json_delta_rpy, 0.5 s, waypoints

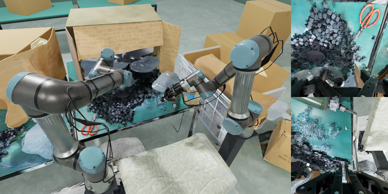R 346 -48 131, 18 76 -62, -98 18 -6, 10. L 525 304 236, 40 10 -91, -4 99 9, 87. Camera -512 412 1005, 70 -27 -66, -36 -93 0

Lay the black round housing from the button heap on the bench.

{"right": {"position": {"x": 0.1, "y": 0.0, "z": 0.2}, "grip": 0.00}, "left": {"position": {"x": -10.5, "y": -125.9, "z": -131.0}, "rotation": {"roll": 3.7, "pitch": -1.6, "yaw": 0.3}}}
